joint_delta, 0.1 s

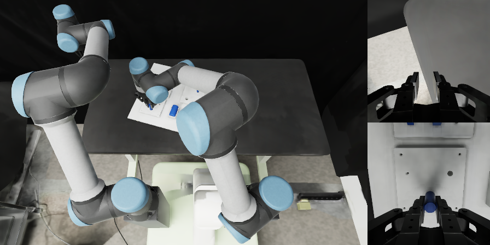R joints -145 -56 91 -125 -90 53, 464 236 58, 0 0 -100, -31 -95 0, 15. L joints -167 -51 70 -109 -90 31, 690 553 135, 1 1 -100, -30 -95 -1, 21. Camera -144 47 1025, 46 2 -89, -1 -100 -2

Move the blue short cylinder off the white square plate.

R500500500500500500514
